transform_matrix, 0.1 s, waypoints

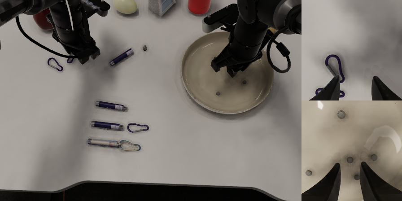R 384 -156 38, -2 -1 -100, 57 -82 -1, 21. L 403 202 41, -3 6 -100, -62 -79 -2, 35. Camera -9 -8 715, 41 5 -91, 7 -100 -2
right matrix: 0.822 0.570 -0.021 0.384 0.570 -0.822 -0.008 -0.156 -0.022 -0.005 -1.000 0.038; gripper: 0.021
left matrix: 0.786 -0.617 -0.035 0.403 -0.615 -0.787 0.057 0.202 -0.062 -0.023 -0.998 0.041; gripper: 0.035

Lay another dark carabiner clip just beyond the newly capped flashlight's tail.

right matrix: 0.822 0.569 -0.026 0.384 0.569 -0.822 -0.012 -0.156 -0.028 -0.005 -1.000 0.038; gripper: 0.022
left matrix: 0.867 -0.497 -0.036 0.419 -0.496 -0.868 0.019 0.211 -0.040 0.001 -0.999 0.044
